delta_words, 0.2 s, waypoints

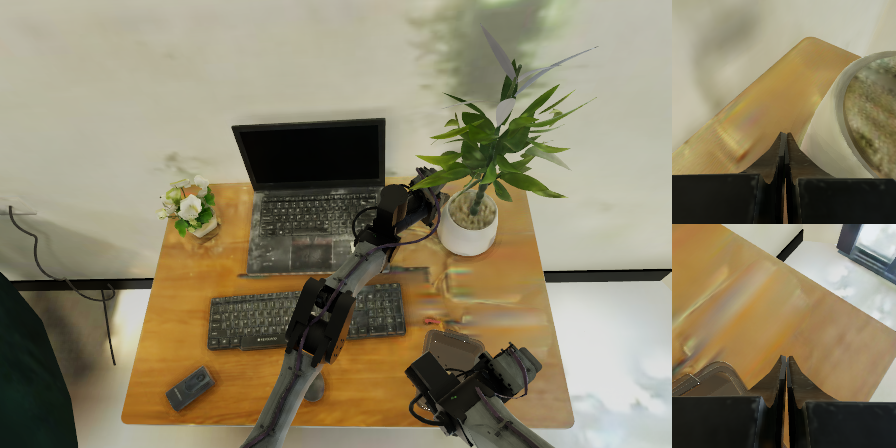R 242 923 218, 75 36 56, 59 3 -81, 1. L 179 959 629, 80 10 59, 59 0 -81, 0. Camera 1019, -7 86 51, 100 8 0

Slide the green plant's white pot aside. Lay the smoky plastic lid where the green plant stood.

R right 7 up 5 near 4 tipright 3 open 1 L right 3 up 1 near 1 cw 1
